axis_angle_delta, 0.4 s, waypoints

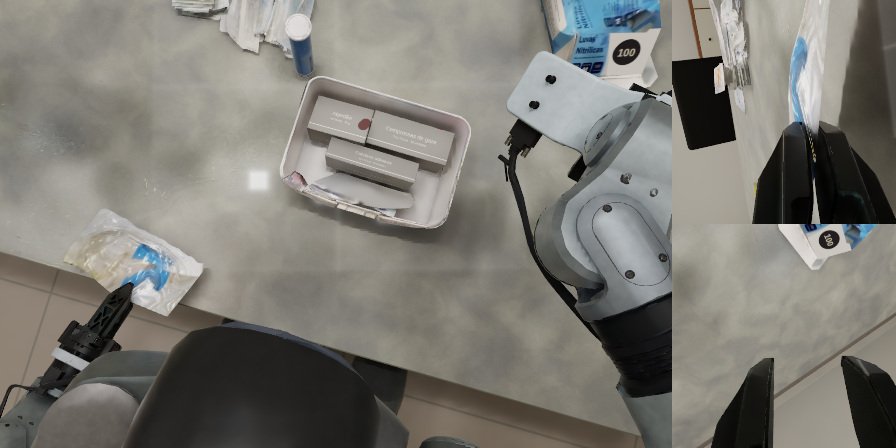R 343 -195 289, 47 -29 -84, 84 -17 52, 30. L 31 249 63, 91 -13 -39, -38 5 -92, 3. Camera 157 4 695, 7 2 -100, 31 -95 0

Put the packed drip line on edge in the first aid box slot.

right position: 0.0 0.0 0.0; rotation: 0.43 0.61 -0.66 0.1; gripper: 3.0
left position: 6.8 -3.3 2.3; rotation: -0.07 -0.57 -0.82 25.8; gripper: 0.0
